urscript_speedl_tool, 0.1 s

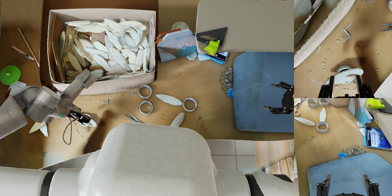R 416 869 227, -61 71 36, 34 -18 92, 69. L -231 961 185, 23 97 6, 75 -14 -64, 45. Camera 1021, 0 97 25, 100 0 0

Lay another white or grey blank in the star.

speedl(in_tool([0.000, 0.000, 0.000, 0.00, 0.00, 0.00]), a=5) # right
rq_move(0) # right
speedl(in_tool([-0.042, -0.039, -0.011, 0.00, 0.00, 0.00]), a=5) # left
rq_move(87) # left
